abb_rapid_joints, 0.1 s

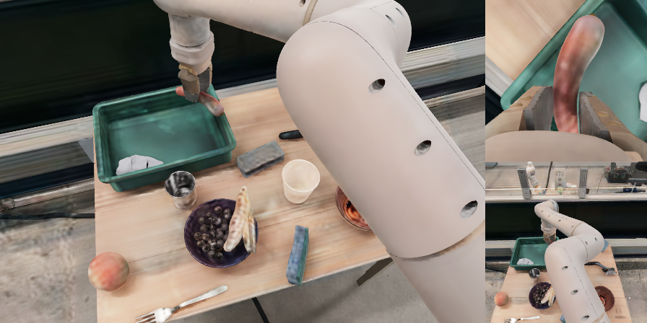R joints 26 62 15 34 -14 81 -9, 806 84 138, 3 1 -100, -71 71 -2, 29. Camera 188 164 736, 53 -18 -83, -32 -95 0
MoveAbsJ [25.6,62.4,15.0,34.2,-13.5,81.0,-8.8], vmax, fine, tool0;
g_MoveTo 29.5;

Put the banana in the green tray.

MoveAbsJ [27.6,66.9,13.8,29.7,-13.0,80.7,-6.4], vmax, fine, tool0;
g_MoveTo 0.0;
